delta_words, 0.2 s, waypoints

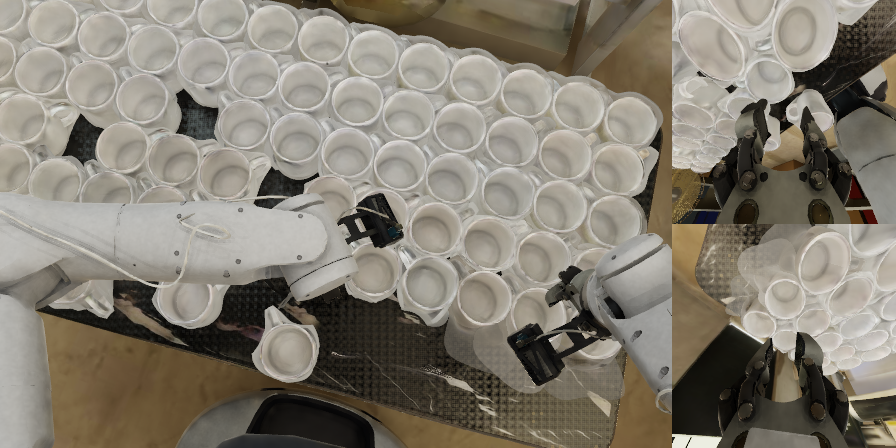R 320 937 68, 0 100 0, -53 0 85, 30. L -22 979 121, 3 100 2, 44 1 -90, 43. Camera 1144, 0 98 19, 100 0 0

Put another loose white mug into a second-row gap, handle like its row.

R right 0 tipaway 0 open 1 L left 6 down 3 near 22 tipnear 1 tipleft 2 open 1
